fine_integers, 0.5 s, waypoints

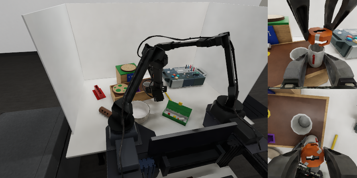R 375 -3 172, 1 1 -100, 22 -98 -1, 45. L 360 0 110, 97 -20 -17, -19 -98 2, 37. Camera -402 323 664, 79 -17 -59, -21 -98 0
37459,-250,17226,-31155,-3492,-150,4455,36000,-39,10988,22898,-2023,19245,3667

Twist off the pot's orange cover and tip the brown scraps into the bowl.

37265,-595,17481,-31169,-3490,-100,0,35853,-246,10990,22867,-2115,19187,0
